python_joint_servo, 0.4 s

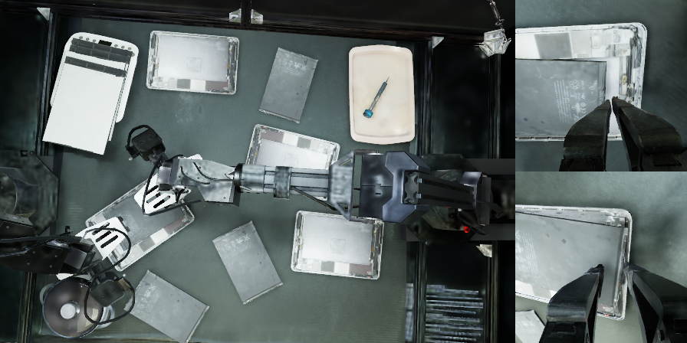R joints -5 46 -30 9 57 47, 14 134 23, -10 27 -96, 57 -77 -28, 18. L joints -24 -8 56 0 39 31, -85 261 27, -3 -6 -100, -57 82 -3, 0. Camera 6 -12 840, 7 -6 -100, 0 -100 6
right.servo_j([-0.087, 0.810, -0.525, 0.150, 0.996, 0.813])
right.gripper.move(0.018)
left.servo_j([-0.421, -0.136, 0.972, 0.003, 0.673, 0.535])
left.gripper.move(0.000)

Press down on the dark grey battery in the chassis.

right.servo_j([-0.081, 0.849, -0.589, 0.146, 1.019, 0.825])
right.gripper.move(0.020)
